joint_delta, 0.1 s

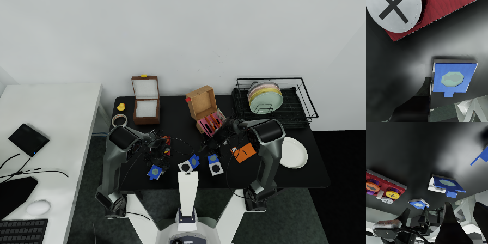R joints 19 108 -46 49 46 35, 223 -100 111, -19 51 -84, -85 -52 -12, 29. L joints -39 118 -47 -3 38 -9, 182 142 41, -23 13 -97, -50 -87 0, 77. Camera -167 10 1078, 51 -2 -86, -5 -100 -1

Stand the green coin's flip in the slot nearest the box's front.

R499499502504502495501 L507496475512529497502
